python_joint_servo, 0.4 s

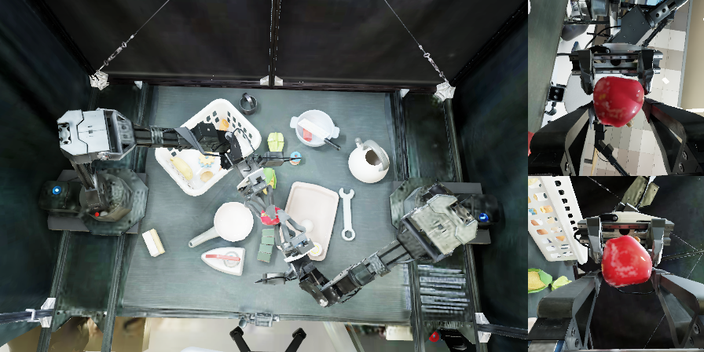R joints 36 28 16 -93 97 53, -65 -22 206, 82 57 12, -1 -19 98, 51. L joints 18 16 23 86 -72 -152, -69 1 211, -81 -57 -14, -2 -21 98, 50. Camera -233 18 1056, 30 0 -95, 3 -100 1
right.servo_j([0.629, 0.492, 0.274, -1.630, 1.687, 0.932])
right.gripper.move(0.051)
left.servo_j([0.319, 0.271, 0.395, 1.500, -1.254, -2.651])
left.gripper.move(0.050)

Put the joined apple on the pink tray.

right.servo_j([0.629, 0.491, 0.265, -1.620, 1.687, 0.926])
right.gripper.move(0.059)
left.servo_j([0.322, 0.268, 0.394, 1.499, -1.254, -2.655])
left.gripper.move(0.030)
